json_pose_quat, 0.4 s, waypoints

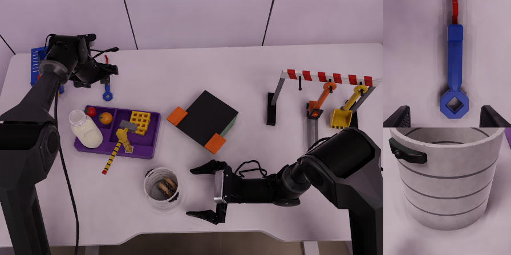R 212 21 44, 9 93 -37, 99 -10 -1, 99. L 523 287 78, 26 2 -96, 10 -99 1, 44. Camera -6 7 850, 44 2 -90, -1 -100 -3
{"right": {"position": [0.212, 0.021, 0.044], "rotation": [0.380, -0.617, -0.550, -0.415], "gripper": 0.099}, "left": {"position": [0.523, 0.287, 0.078], "rotation": [0.001, -0.990, -0.053, -0.134], "gripper": 0.044}}

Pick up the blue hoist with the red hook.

{"right": {"gripper": 0.100}, "left": {"position": [0.549, 0.279, 0.016], "rotation": [0.005, -0.988, -0.057, -0.143], "gripper": 0.045}}
